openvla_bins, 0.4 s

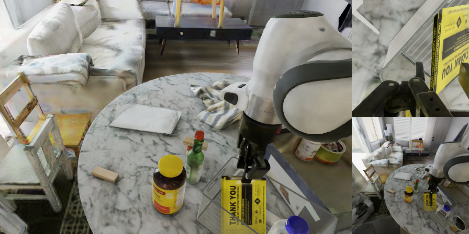R 160 128 540, -6 82 57, 1 57 -82, 41. Camera 569, 6 -78 -62

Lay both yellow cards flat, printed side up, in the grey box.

127 135 133 128 128 128 117
